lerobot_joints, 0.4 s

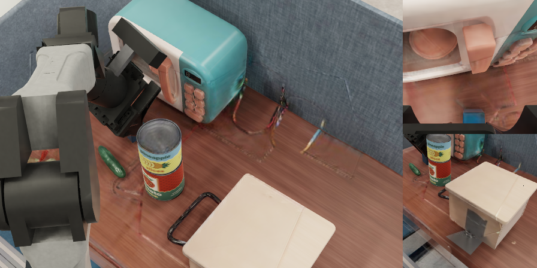R joints 44 117 84 -37 27 50, 346 269 32, 54 -11 -84, -19 -98 1, 49. Camera -11 -175 849, 43 34 -84, 62 -78 0
{"j1.pos": 44.1, "j2.pos": 117.1, "j3.pos": 84.3, "j4.pos": -37.0, "j5.pos": 27.0, "j6.pos": 49.6, "grip.pos": 66}

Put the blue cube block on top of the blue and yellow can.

{"j1.pos": 43.7, "j2.pos": 118.1, "j3.pos": 83.1, "j4.pos": -35.6, "j5.pos": 27.1, "j6.pos": 49.4, "grip.pos": 67}
